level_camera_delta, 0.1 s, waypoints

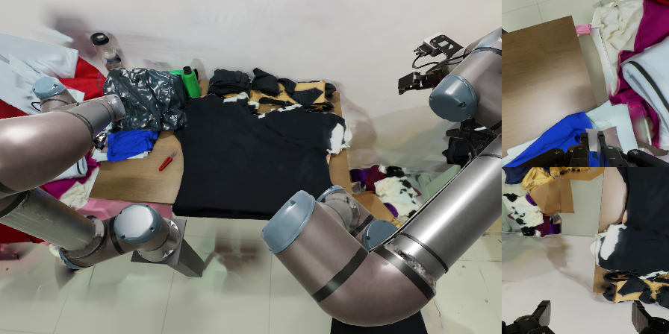R 468 532 535, 4 88 48, -100 1 6, 87. L -583 876 569, 0 100 0, -93 0 35, 12. Camera 961, 1 88 48, 100 -2 0

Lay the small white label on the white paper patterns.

L465528519500469500490
